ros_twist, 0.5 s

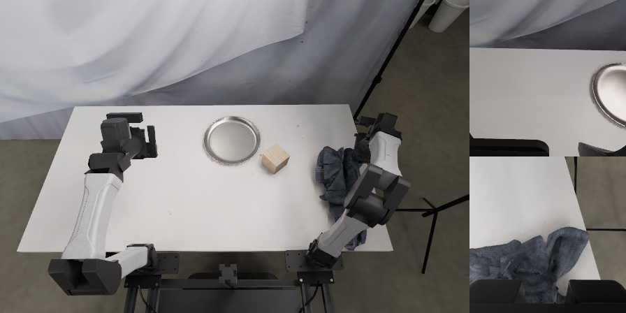R 344 -490 115, 35 -13 -93, -29 -96 3, 8. L 340 286 257, 77 0 -64, -1 -100 0, 73. Camera -94 -19 975, 48 0 -88, -2 -100 -1

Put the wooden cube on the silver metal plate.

right_twist: {linear: {x: -0.001, y: 0.001, z: -0.001}, angular: {x: 0.00, y: 0.00, z: 0.00}}
right_gripper: {position: 0.042}
left_twist: {linear: {x: 0.000, y: 0.000, z: 0.000}, angular: {x: 0.00, y: 0.00, z: 0.00}}
left_gripper: {position: 0.074}
